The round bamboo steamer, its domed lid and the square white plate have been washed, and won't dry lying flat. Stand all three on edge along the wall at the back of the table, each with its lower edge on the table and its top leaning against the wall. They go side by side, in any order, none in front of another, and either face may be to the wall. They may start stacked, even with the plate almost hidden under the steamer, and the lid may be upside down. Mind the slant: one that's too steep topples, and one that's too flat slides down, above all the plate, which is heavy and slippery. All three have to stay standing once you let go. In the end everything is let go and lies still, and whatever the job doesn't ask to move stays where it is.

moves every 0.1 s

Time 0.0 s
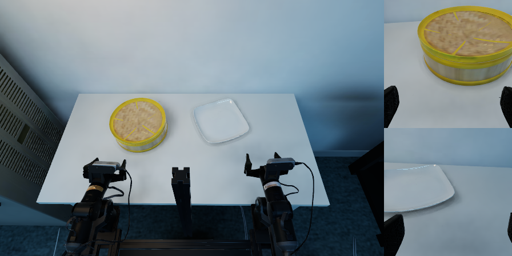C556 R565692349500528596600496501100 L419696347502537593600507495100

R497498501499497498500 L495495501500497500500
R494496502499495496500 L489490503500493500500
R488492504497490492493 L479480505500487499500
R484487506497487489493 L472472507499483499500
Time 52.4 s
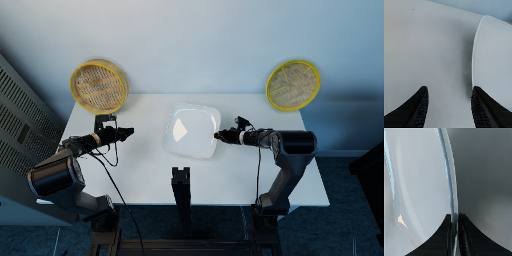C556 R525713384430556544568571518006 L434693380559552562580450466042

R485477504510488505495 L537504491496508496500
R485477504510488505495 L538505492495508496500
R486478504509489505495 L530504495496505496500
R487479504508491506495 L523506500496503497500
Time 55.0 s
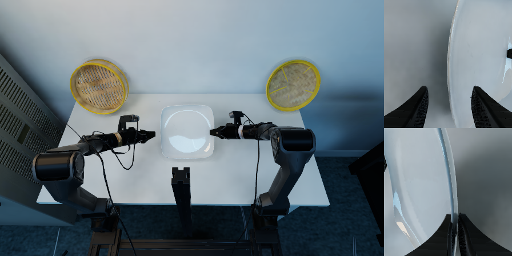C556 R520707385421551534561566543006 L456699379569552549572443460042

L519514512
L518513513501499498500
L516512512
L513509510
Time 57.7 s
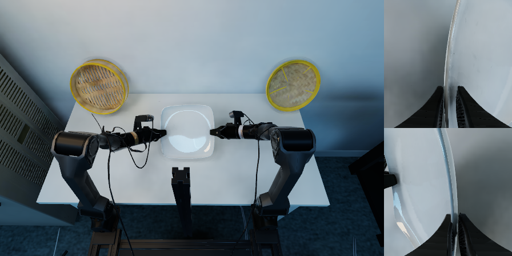C556 R520707385421551534561566543006 L467708386571549551570441459012

R500497517506500500495 L499497517505499500490
R500495531510501499495 L500494531510500501490
R501494540513502498495 L500492541513500501490
R502494541513503498495 L500492541513500501490
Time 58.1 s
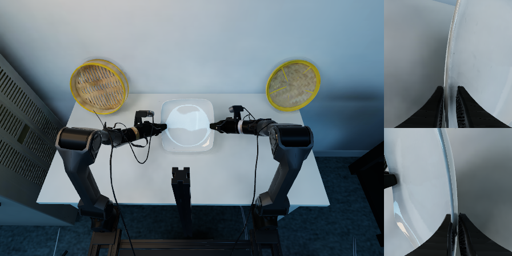C556 R520705394421547540562561550006 L468706396571543555569446453012

R502495543513504496495 L500492542513499501490
R502495544513505496495 L500491543513499501490
R502496544512506495495 L501491543513499501490
R502495545512506495495 L501490544514499502490
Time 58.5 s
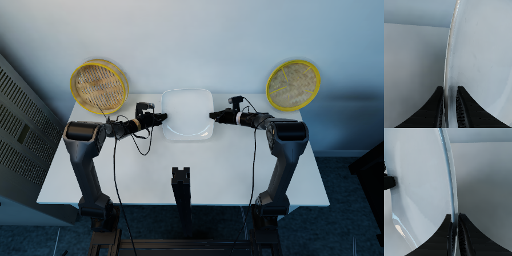C556 R520702407424542549564552556006 L468704409571535561569451447012

R503495546512507495495 L501488544515500502490
R504496545512507494495 L502487543515500502490
R504497546512507495495 L502487543516500502490
R505497547513507495495 L503487544516500503490
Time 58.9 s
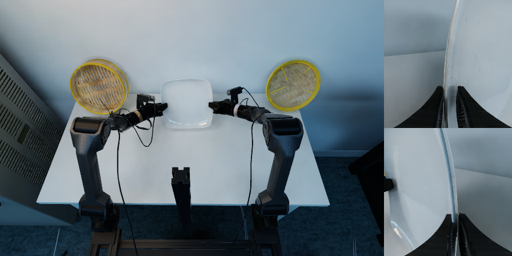C556 R520699420426535557567542561006 L467702423571526566570459441012

R505498546512507495495 L503487542516500503490
R506499548512506496495 L504487543516501503490
R506499549512505496495 L504487544517501502490
R506500548512505496495 L505488542517501502490
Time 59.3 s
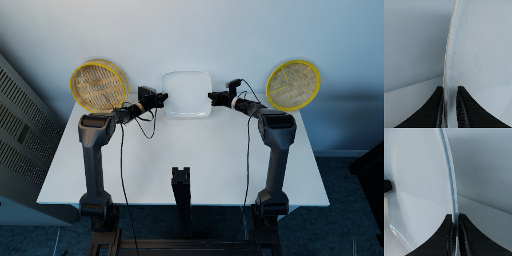C556 R520698434428527564569532565006 L467700438570517569570468437012

R507500545511505497495 L505488539516501502490
R507501541510504497495 L505488534515501503490
R507501536509504497495 L505489529514501503490
R506500530507504497495 L506489523512501503490
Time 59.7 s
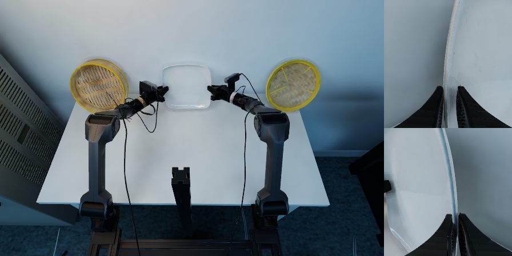C556 R520699446428520567569525568006 L467700449570510571571475434012

R506500522505504497495 L506489515510501503490
R506502519503504497495 L506491512508501503490
R507504517503504497495 L506493511508501503490
R507505517502504497495 L506494510507501503490
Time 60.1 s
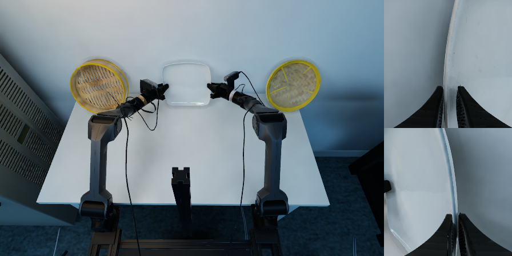C556 R519699450428517567569522569006 L467701453570507571571478433012

R507505516502504497495 L507494509507501503490
R506504515501504497495 L507493508506501503490
R506505514501504497495 L507494507506501503490
R506505513500504498495 L507495507505501503490
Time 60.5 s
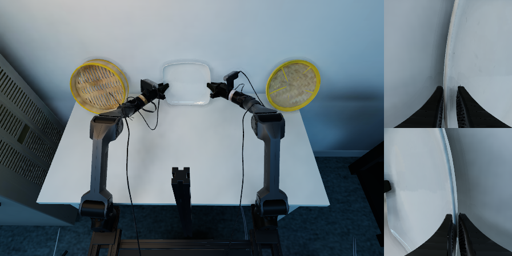C556 R519701452428516568569521569006 L467703456570505572571479433012

R506505511500504498495 L507494505505501503490
R506503509500504498495 L507492503505501503490
R506502508499504497495 L507492501504501503490
R506502507499504497495 L507492500504501503490
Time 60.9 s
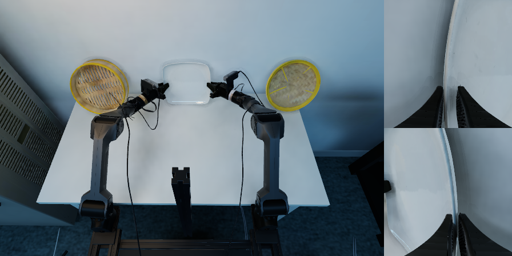C556 R519701453428516568569520569006 L467703456569505572571479433012

R506502507499504498495 L507492500504501503490
R506502507499504498495 L507492500504501503490
R506502507499504498495 L506492500504501503490
R506503506499504497495 L504493500504501503490
R505503504499503498495 L504495500503501502490
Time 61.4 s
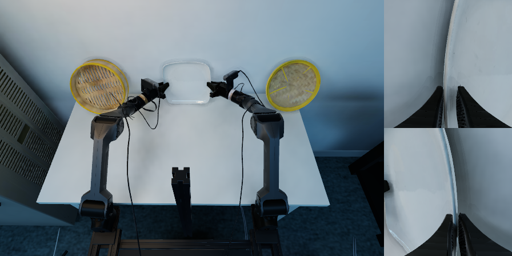C556 R520701454429516569570520568006 L467703457569505572572480433012

R505503503499502498495 L504495499503501502490
R504502502 L503495499503502502490
R503502502 L502495498503502501490
R503501501 L502495498503501501490
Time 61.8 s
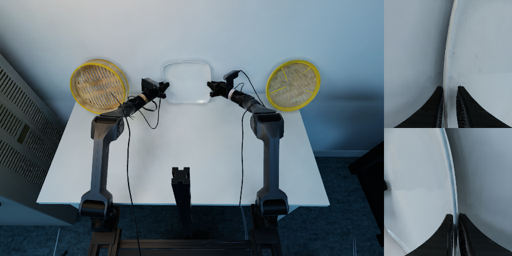C556 R520701455430517569571519567006 L467702457569505572572482433012

R503502500 L502496498
R502502500 L502497498
R502501500 L502497498
R502501500 L501498498
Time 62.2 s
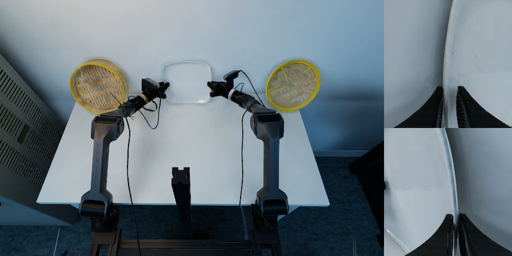C556 R520702455430517570572519567006 L467702457569505572572483432012

L501498499
L501498499
L501497499
L500498499
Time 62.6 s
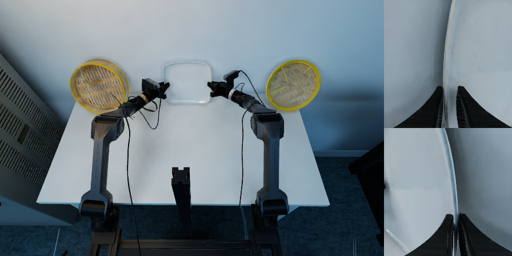C556 R520702455430518569572519567006 L468702457569505572572484432012

L500498500
L500498500
L500498500
L500498500
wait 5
R500500500500501500514 L500499500499501499506
hold
R499500499500500500509 L499499501499500499514
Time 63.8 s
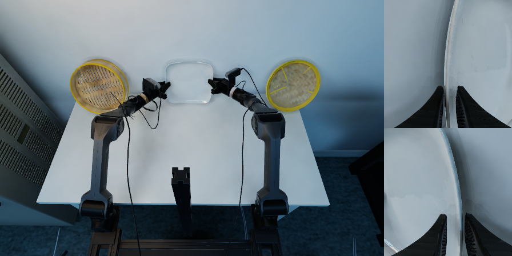C556 R522696456432514572573520565018 L469700456572503570570487429014

R495514496 L497505503496498498510
R493523494497497497500 L496508503495498498500
R493523494497498497500 L496510503495498498500
R494519495497498498500 L496510503495498498500
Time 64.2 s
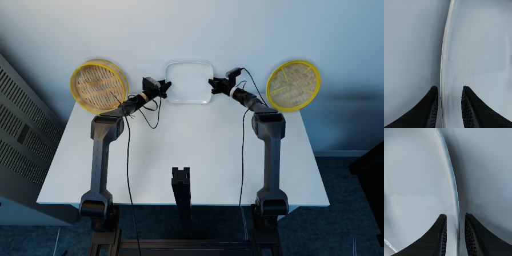C556 R522698456432515572573520565018 L469699456572503570569487429022

R496513496 L496509503496498499500
R497505498499499499507 L496509502497498499507
R498501499500499500507 L497507501498499500507
L498506501
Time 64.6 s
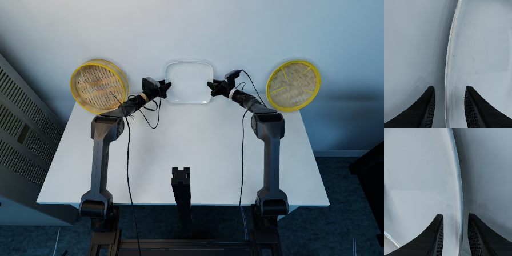C556 R522701455431517571573520566024 L469700456571504571570484431028

L498504500
L499502500
hold
R504498495 L496500495
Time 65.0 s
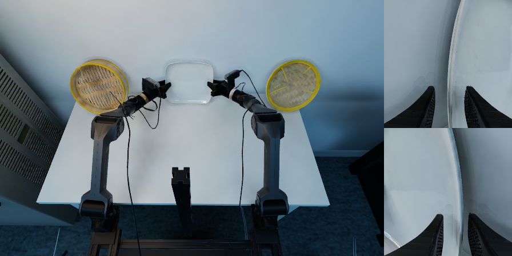C556 R522701455431517570572520566024 L468701457570504571571484431028

R508496490 L491500489
R511493478 L487497478
R515485471 L486489470
R512479466 L491480465504501499500
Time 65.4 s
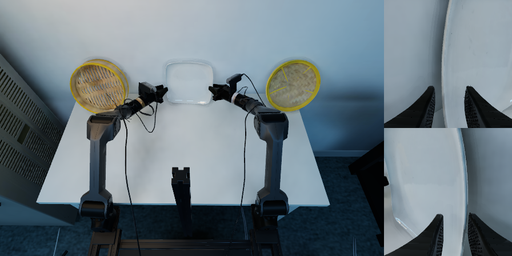C556 R524701447430519569572521567024 L464703450570507571571482432028

R507478467503501501500 L497477465504501499500
R504480471503501501500 L501478468504501499500
R504483477 L502480473504501499500
R504487487 L502485483503501499500
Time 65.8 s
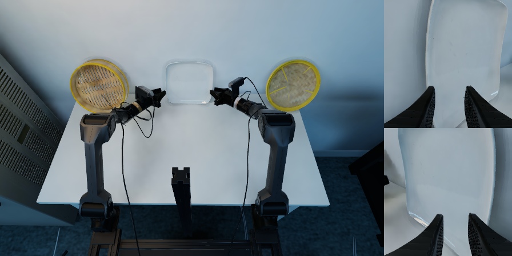C556 R524697437430518569571520567024 L463699440570506571571482432028

R504488490 L502486485
R504489492 L502487486
R504489491 L502487486502500500500
R504490493 L502488487
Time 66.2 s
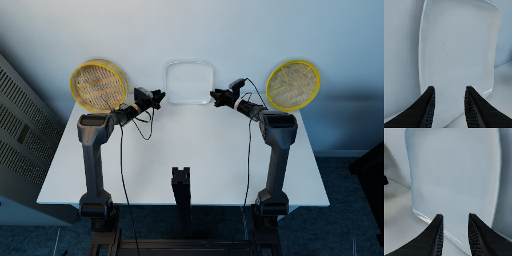C556 R524696434430518569571520567024 L463697437570507571571482432028

R504490493 L503488488
R504491494 L503489489
R504491494 L504489489
R504491495 L504489489503501500500
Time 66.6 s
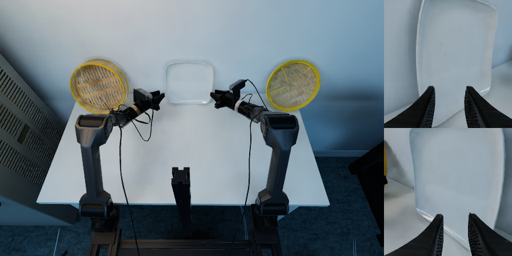C556 R524695432430518569571520567024 L462696434569507572572483433028

R504492497 L504490492503501500500
R504492499 L504490494503502499500
R504493501 L505491496502502499500
R504493501 L505491496
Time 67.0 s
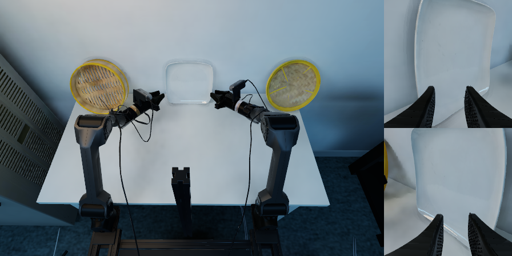C556 R524694431430518569571520567024 L462696433569507572572483433028

R504493501 L505492496
R504493501 L505492496
R504495501 L504494497
R503497501 L503497497
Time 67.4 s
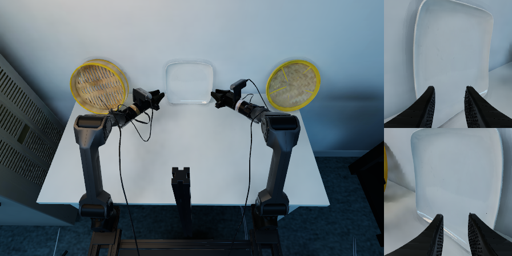C556 R525693431430516570572520567024 L462694433570505572571484432028

L502499498
L502500498
hold
hold
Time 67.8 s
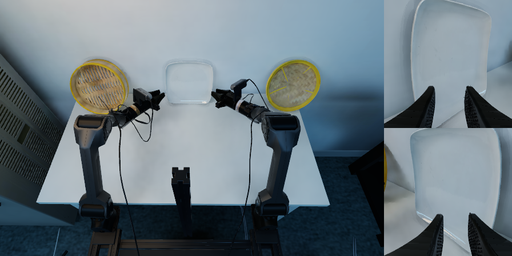C556 R525693431431516570572520567024 L463694433570505571571484432028

hold
hold
hold
hold
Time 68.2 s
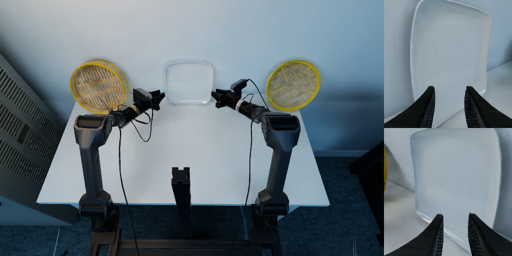C556 R525693431431516570572520567024 L463694433570505571571484431028

hold
hold
hold
hold
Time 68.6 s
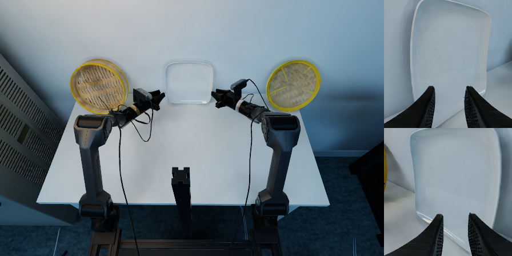C556 R525693431431516570572520567024 L463694433570505571571484431028

hold
hold
hold
hold
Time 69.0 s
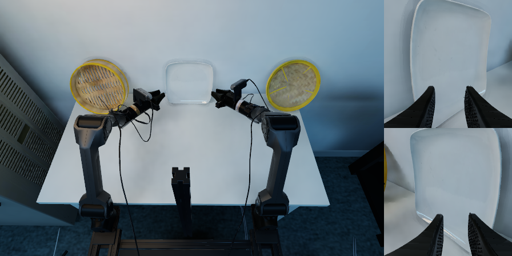C556 R525693431431516570572520567024 L463694433570505571571484431028

done
